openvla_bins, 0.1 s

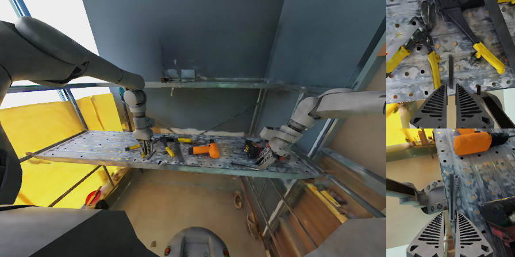R 353 194 578, -34 81 48, 29 -39 87, 30. L -275 152 662, 0 91 42, 98 10 -20, 22. Base. Camera 460, 0 -91 -42

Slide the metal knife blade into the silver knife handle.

128 127 128 128 128 128 62 128 128 128 128 128 128 49 128 128 128
